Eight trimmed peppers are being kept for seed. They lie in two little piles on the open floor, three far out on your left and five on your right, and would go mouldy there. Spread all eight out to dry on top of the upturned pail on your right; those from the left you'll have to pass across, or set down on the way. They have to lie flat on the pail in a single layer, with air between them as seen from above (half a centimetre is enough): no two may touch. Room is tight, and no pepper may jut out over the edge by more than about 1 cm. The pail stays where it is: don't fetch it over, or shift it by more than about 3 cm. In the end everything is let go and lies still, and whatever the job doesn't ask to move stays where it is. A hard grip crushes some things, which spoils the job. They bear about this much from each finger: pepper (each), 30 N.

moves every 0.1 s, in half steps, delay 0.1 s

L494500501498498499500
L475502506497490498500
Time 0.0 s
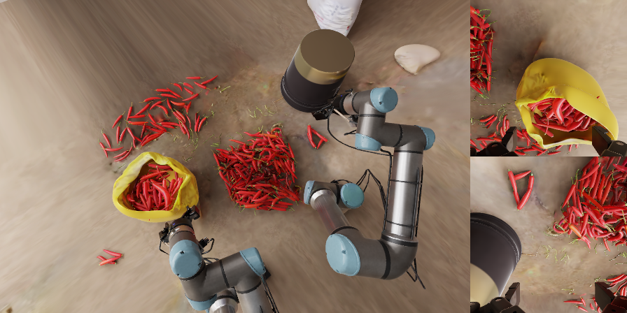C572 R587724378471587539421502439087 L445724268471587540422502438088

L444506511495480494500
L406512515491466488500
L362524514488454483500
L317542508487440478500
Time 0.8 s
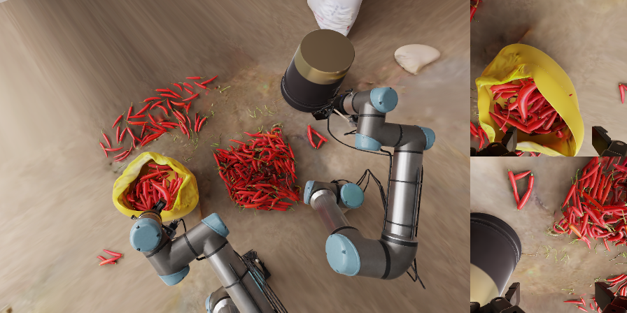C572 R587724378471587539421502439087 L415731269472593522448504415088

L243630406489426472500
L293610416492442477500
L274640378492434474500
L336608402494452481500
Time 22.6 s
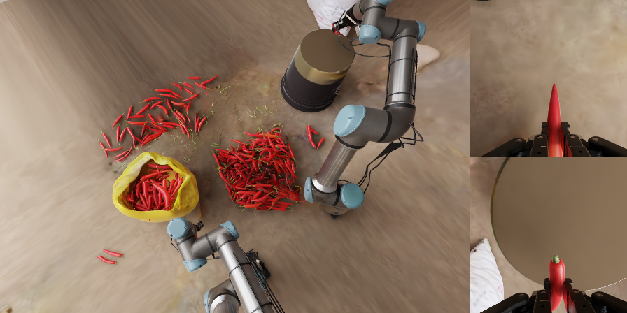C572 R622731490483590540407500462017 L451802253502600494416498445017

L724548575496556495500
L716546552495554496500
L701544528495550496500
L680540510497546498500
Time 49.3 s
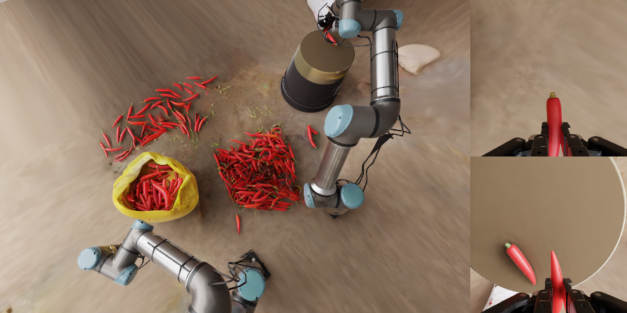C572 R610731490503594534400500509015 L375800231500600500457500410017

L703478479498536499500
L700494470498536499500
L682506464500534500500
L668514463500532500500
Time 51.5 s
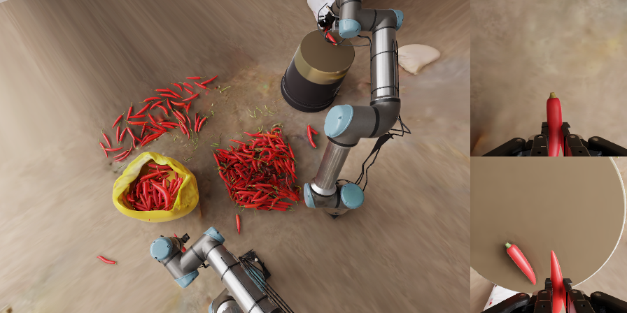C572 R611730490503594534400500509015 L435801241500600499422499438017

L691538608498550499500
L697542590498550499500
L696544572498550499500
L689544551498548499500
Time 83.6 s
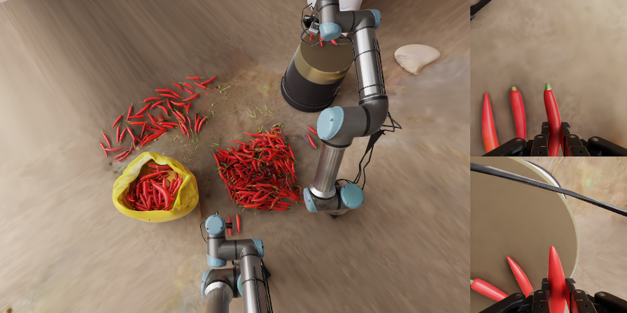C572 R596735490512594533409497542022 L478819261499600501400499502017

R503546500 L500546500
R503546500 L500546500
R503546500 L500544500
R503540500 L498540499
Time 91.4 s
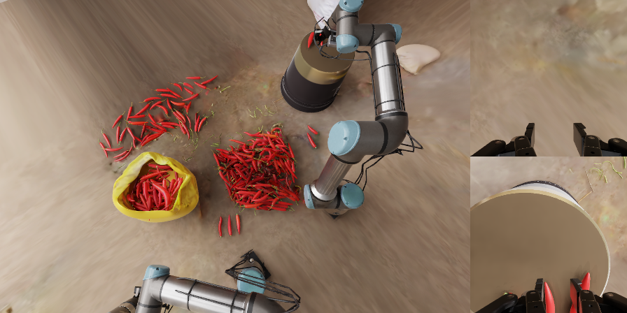C572 R606732467503595530401499512035 L404779186500600500495500400050

R534554281497434500500
R524564288499436502500
R514570301502442501500
R506570325502448501500
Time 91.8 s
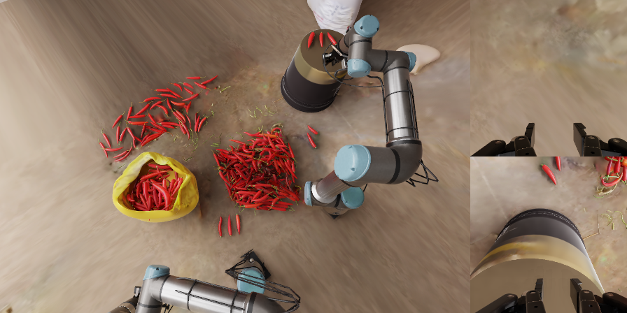C572 R611738441495596528401499485035 L404779186500600500495500400050

R501564356503458502500
R497552393502468501500
R497536430502480501500
R497522460502488501500
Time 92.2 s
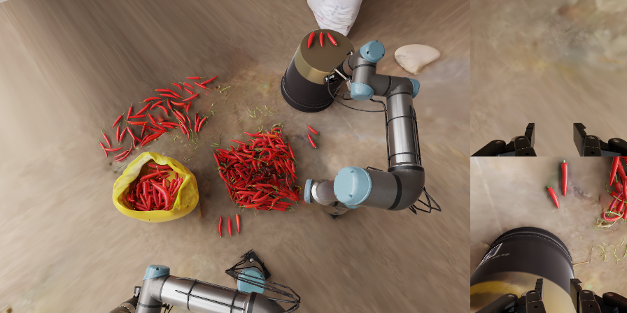C572 R611745423489596527406499467035 L404779186500600500495500400050

R500512480
R500506490
R501502496
hold
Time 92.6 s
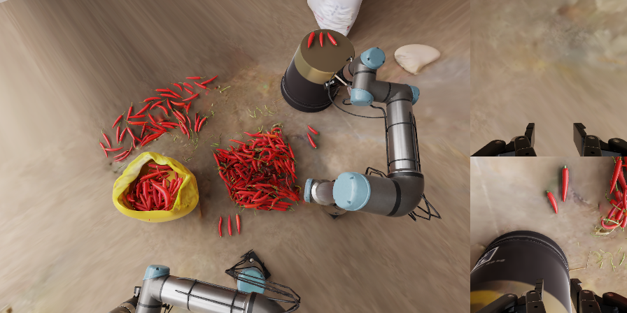C572 R611747419488595527407498463035 L404779186500600500495500400050

hold
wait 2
R503516502500498500500
R512560501500490500500
R522624494500478500500
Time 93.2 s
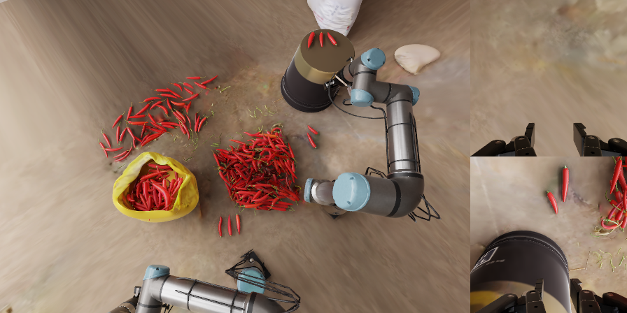C572 R611748419487595527407498463035 L404779186500600500495500400050

R532694481500464500500
R537750458500454500500
R528710459500460500500
R525728434502456501500
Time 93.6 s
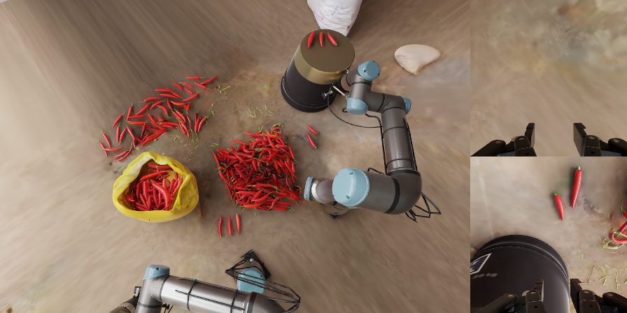C572 R615768417484595526413499451035 L404779186500600500495500400050

R516730412506454502500
R507730393508452503500
R498710386508456503500
R494662401508464503500
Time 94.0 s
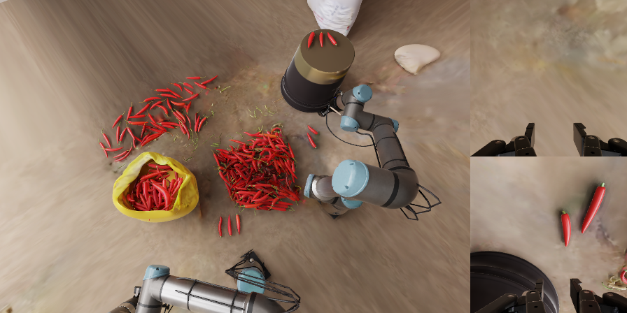C572 R617795408479595524423499436035 L404779186500600500495500400050

R493608430504476501500
R494562455502486501500
R495532476502492501500
R498516489
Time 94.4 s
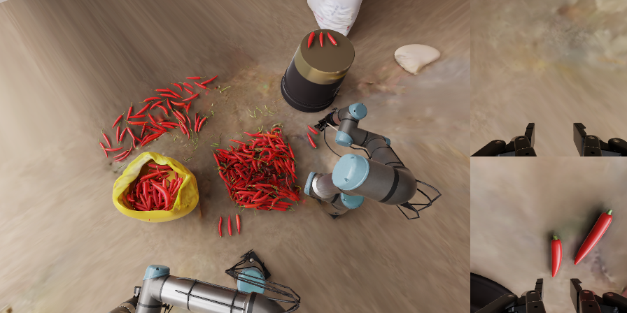C572 R616810399475594523432500427035 L404779186500600500495500400050

R499508494
R500504497
hold
hold
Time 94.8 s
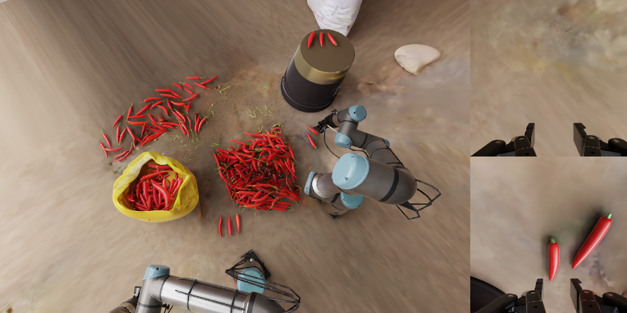C572 R616812397475594523433500426035 L404779186500600500495500400050

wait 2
R503510500
R504522498
R505532496
R505540496
R505542496
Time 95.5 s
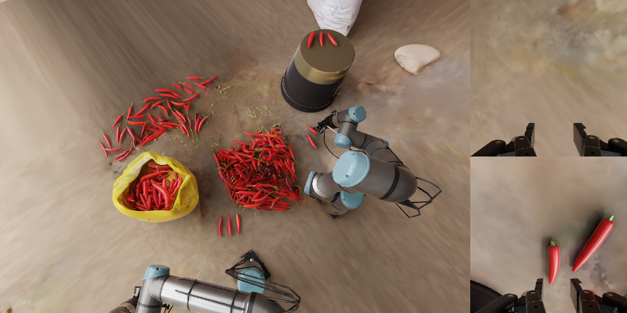C572 R617814397475594523433500426035 L404779186500600500495500400050

R504544495
R502544497
R501546498
R499546502
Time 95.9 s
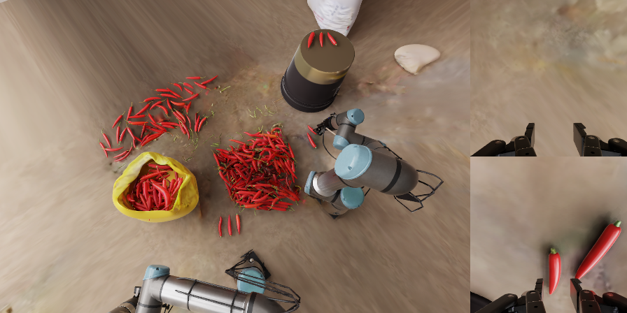C572 R617819397475594523433500426035 L404779186500600500495500400050

R494546505
R492544507
R488544509
R490538507
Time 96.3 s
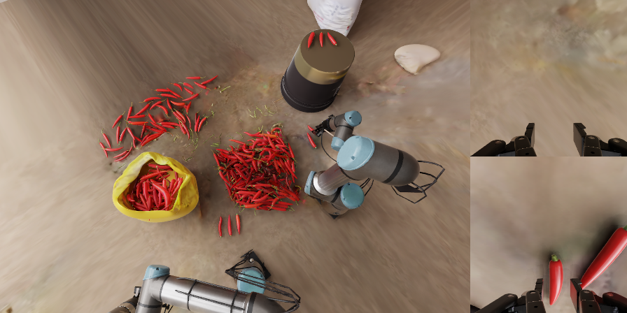C572 R617825397474594523433500426035 L404779186500600500495500400050

R490534507
R494524505498500499483
R496514502498500499483
R499508502498500499483
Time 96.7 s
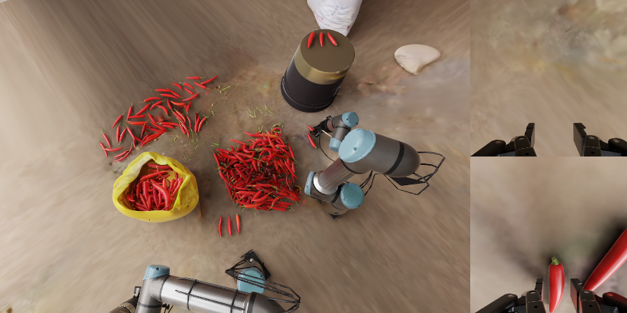C572 R616829398474594523433500426035 L404779186500600500495500400050

hold
hold
hold
hold
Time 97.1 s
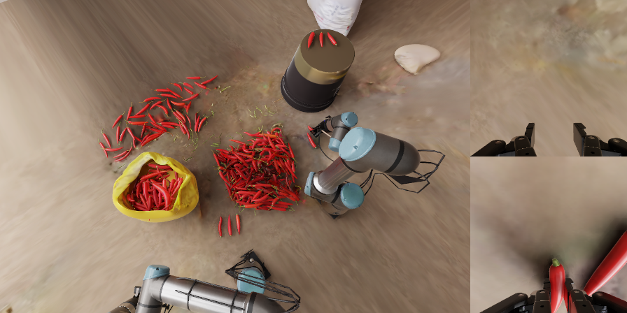C572 R615830398475594523433500426018 L404779186500600500495500400050

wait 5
R498490499
R498480499
R498470499
R500464500
R500462500
R500460500
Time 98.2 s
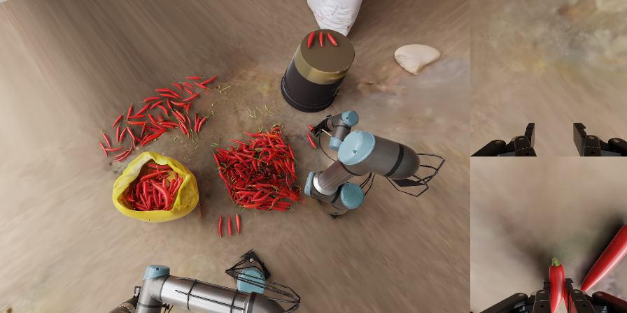C572 R615827398475594523433500426018 L404779186500600500495500400050

R502460497
R504460495
R508460493
R510460493
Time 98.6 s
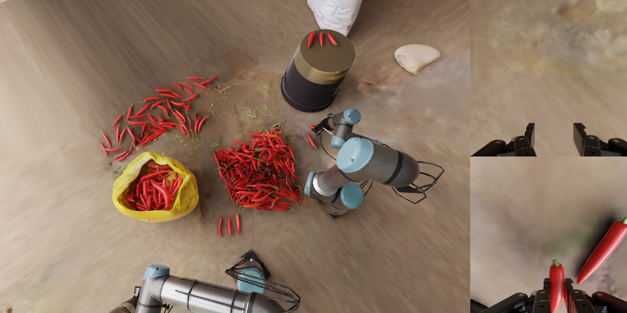C572 R616822398475594523433500426018 L404779186500600500495500400050

R513462490
R514462488
R511472488
R508480493
